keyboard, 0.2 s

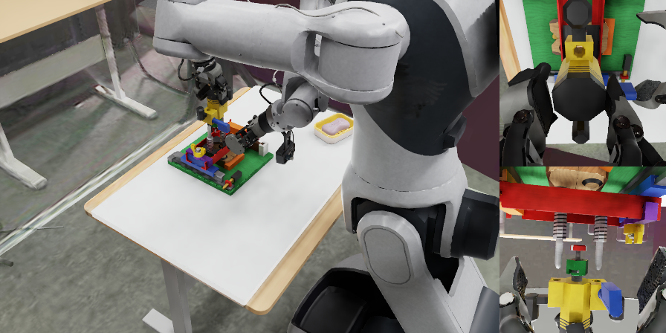R -28 754 1039, -64 66 39, -47 6 -88, 107. L -91 660 1086, 15 96 22, 82 1 -57, 45. Camera 883, 0 64 77, 100 0 0

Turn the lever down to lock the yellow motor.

R> a7 f2 s6 i1 e4 l1 z2 L> x45
